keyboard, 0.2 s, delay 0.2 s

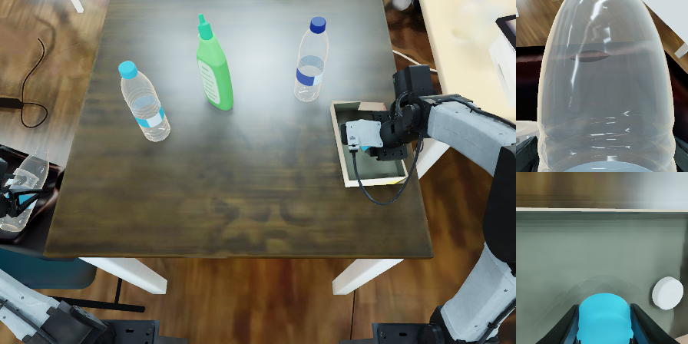R 246 722 416, -22 93 30, -8 -32 94, 32. L -577 820 357, 56 59 58, 80 -22 -55, 77. Camera 749, -1 90 43, 100 1 0

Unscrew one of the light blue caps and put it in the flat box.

R> z16 L> a7 r10 s8
